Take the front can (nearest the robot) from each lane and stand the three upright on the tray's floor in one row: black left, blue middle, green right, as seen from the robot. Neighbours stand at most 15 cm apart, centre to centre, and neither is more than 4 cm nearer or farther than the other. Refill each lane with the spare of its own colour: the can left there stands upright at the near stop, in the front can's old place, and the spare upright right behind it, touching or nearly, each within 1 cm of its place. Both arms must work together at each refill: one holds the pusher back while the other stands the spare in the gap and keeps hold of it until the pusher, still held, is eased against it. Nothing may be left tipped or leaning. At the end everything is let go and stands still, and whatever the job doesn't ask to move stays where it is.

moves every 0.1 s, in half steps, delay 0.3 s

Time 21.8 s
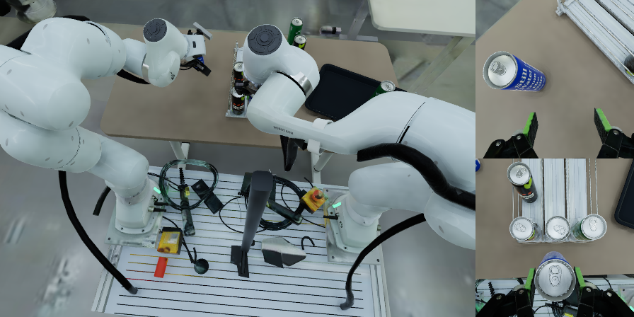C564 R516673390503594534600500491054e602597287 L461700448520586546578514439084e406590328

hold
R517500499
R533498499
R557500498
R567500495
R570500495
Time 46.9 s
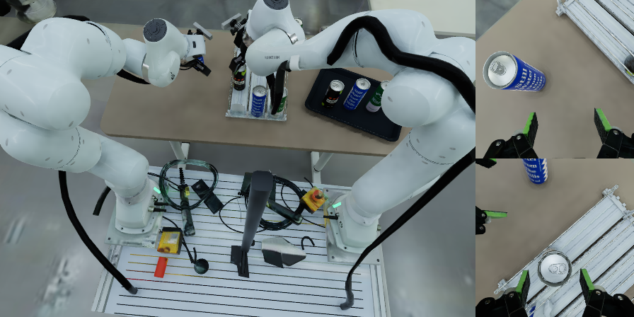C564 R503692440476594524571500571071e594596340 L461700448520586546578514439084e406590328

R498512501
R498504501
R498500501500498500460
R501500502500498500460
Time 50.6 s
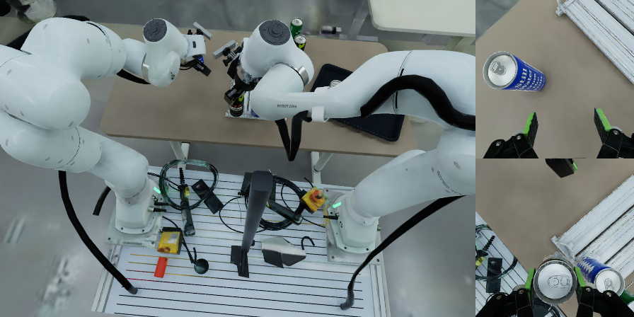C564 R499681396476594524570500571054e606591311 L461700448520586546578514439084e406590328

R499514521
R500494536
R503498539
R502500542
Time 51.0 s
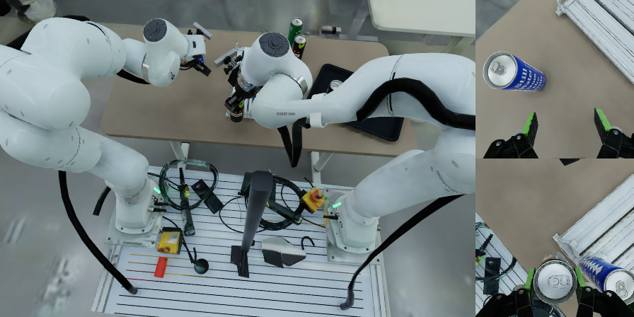C564 R499687395476594524570500571054e605591312 L461700448520586546578514439084e406590328

R502500544
R502498547
R501498550
R502498544
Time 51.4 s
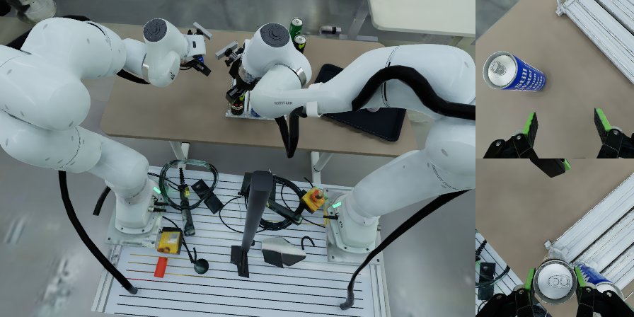C564 R500687402476594524571500571054e603591316 L461700448520586546578514439084e406590328

R502498534
R501498517
R499498508
R500508503
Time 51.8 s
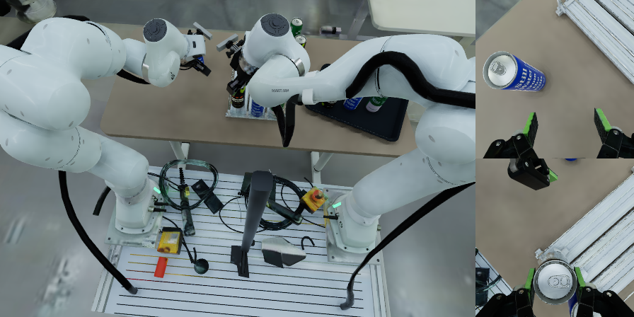C564 R500687410476594524571500571054e601592320 L461700448520586546578514439084e406590328

R500520503
R498532501
R498532501
R500520503
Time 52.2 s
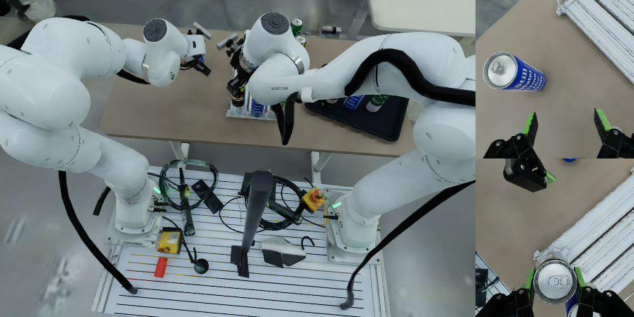C564 R501688412476594523570500571054e601592322 L461700448520586546578514439084e406590328

R500514503
R500514503
R500518503
R498516504
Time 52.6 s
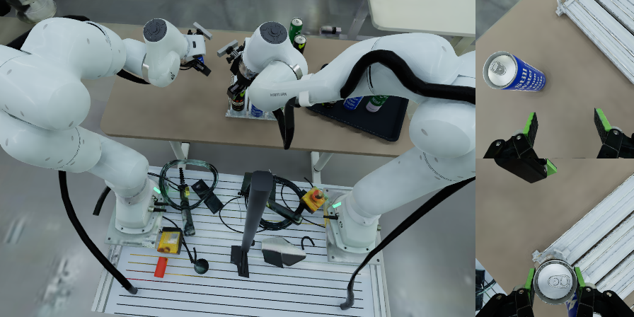C564 R500693411476594523570500571054e600592323 L461700448520586546578514439084e406590328

R499508506
R500508503
R500510503
R500512503
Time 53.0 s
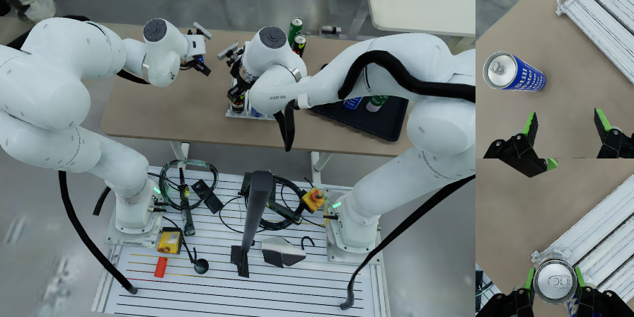C564 R500697411476594523570500571054e599592325 L461700448520586546578514439084e406590328

R499508506
R500502503
R500502503
R500502503
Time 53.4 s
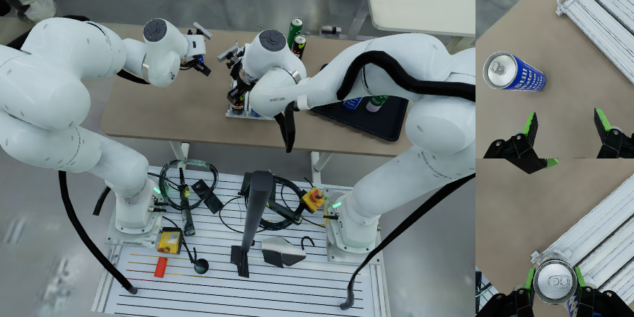C564 R500698411476594524570500571054e598593325 L461700448520586546578514439084e406590328

R500502503
R500502503
R501502504
R500502503
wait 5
R501502502500500500514
R501502502499500498509
R501502502499500498509
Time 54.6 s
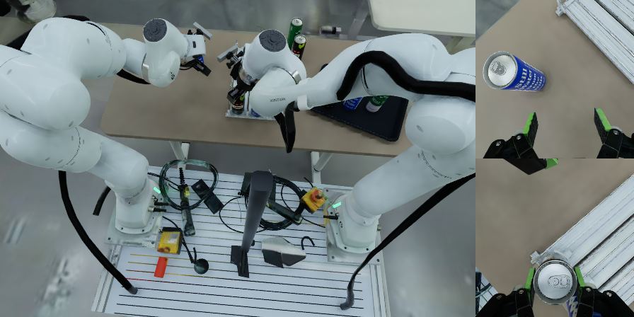C564 R500698411476594524570500571054e598593325 L461700448520586546578514439084e406590328

hold
R501482494
R504468492
R507444489
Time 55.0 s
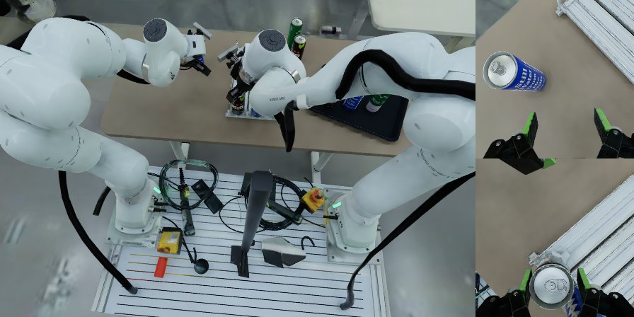C564 R500699412476594524571500571063e598593326 L461700448520586546578514439084e406590328

R509432485
R507442487
R507446489
R507446492
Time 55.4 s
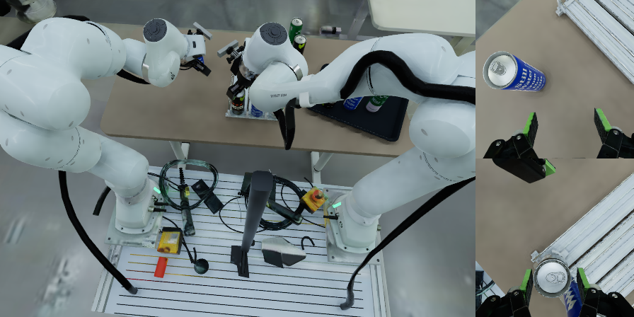C564 R501692411476594524571500571062e600592323 L461700448520586546578514439084e406590328

R507450492
R506466488
R501492492510456490500
R502498496521412478500
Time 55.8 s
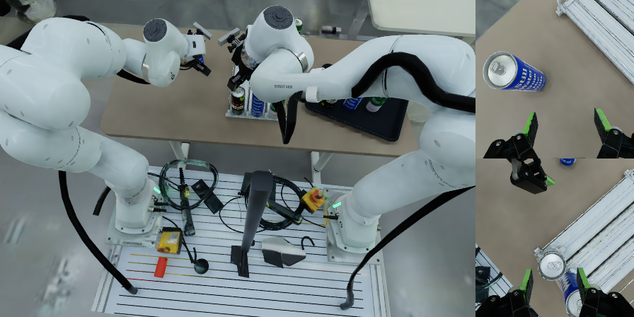C564 R502680410476594524571500571062e603591318 L461700448520586546578514439084e406590328

R502498496526396474500
R503500498524400476500
R500498497514440486500
R502498496514438486500
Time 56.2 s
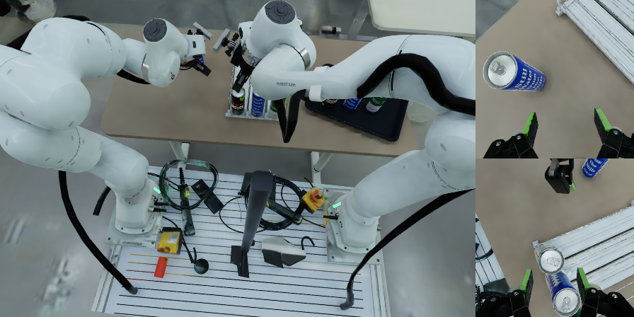C564 R502678409476594524536485592062e604591316 L461700448520586546578514439084e406590328

R499498496523410477500
R501498494524400476500
R503498498514440486500
R503498498514438486500
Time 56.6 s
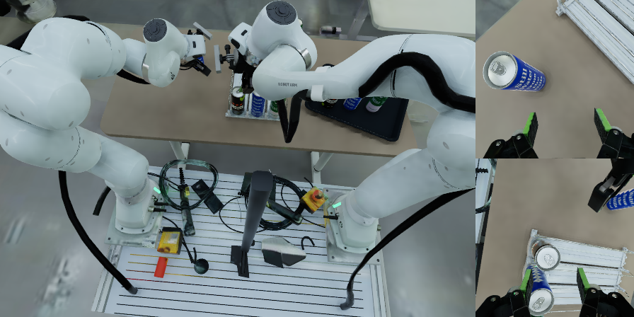C564 R502678409476594524477470593062e605591317 L461700448520586546578514439084e406590328

R501498494523410477500
R501498494524400476500
R505498496513440484500
R512498506503482495508
